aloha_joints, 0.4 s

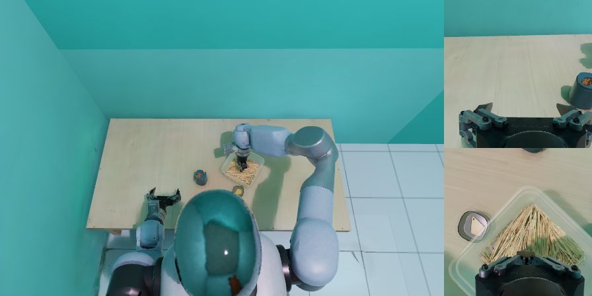R joints 22 70 -95 64 34 -26 -49, 486 -132 27, -12 1 -99, 98 13 -12, 1. L joints 87 -80 -31 -115 -5 30 4, 413 222 95, 79 -9 -60, -14 -99 -2, 104. Camera -42 -8 1335, 45 -3 -89, -10 -100 -2
[1.524, -1.403, -0.547, -1.999, -0.085, 0.529, 0.078, 1.00, 0.379, 1.215, -1.652, 1.123, 0.595, -0.455, -0.860, 0.01]

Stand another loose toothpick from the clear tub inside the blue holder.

[1.524, -1.403, -0.547, -1.999, -0.085, 0.529, 0.078, 1.00, 0.413, 1.197, -1.651, 1.159, 0.598, -0.468, -0.885, 0.00]
